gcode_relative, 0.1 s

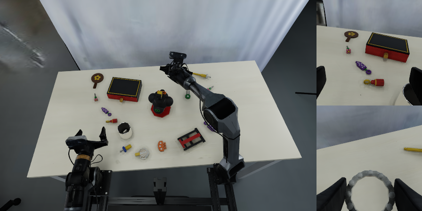R 507 -118 208, 72 -11 -69, -23 -97 -9, 55. L 182 294 188, 97 0 -24, 3 -99 10, 100. Camera -161 4 934, 53 -2 -85, -5 -100 -1

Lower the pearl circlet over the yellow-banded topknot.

T1 G91 G1 X-9.6 Y9.1 Z7.1 A0.3 B-0.1 C0.9 S42.6
